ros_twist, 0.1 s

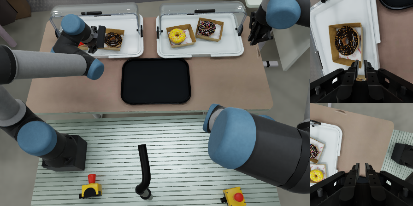R 332 -397 315, 2 1 -100, -98 -21 -2, 14. L 509 261 105, 43 -6 -90, -89 14 -43, 14. Camera -225 -24 975, 42 1 -91, -2 -100 -2

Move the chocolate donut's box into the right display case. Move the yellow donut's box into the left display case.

right_twist: {linear: {x: 0.000, y: 0.000, z: 0.000}, angular: {x: 0.00, y: 0.00, z: 0.00}}
right_gripper: {position: 0.014}
left_twist: {linear: {x: 0.008, y: -0.015, z: -0.030}, angular: {x: -0.05, y: -0.11, z: 0.03}}
left_gripper: {position: 0.014}
